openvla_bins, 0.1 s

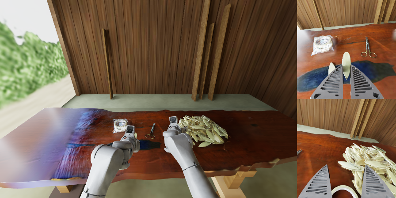R 211 206 840, 33 8 94, 94 -15 -32, 106. L -94 262 755, 1 21 98, 100 9 -3, 21. Base. Camera 638, 0 -89 -46

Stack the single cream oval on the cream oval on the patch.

135 130 135 129 145 140 228 124 129 130 126 112 116 32 128 128 128
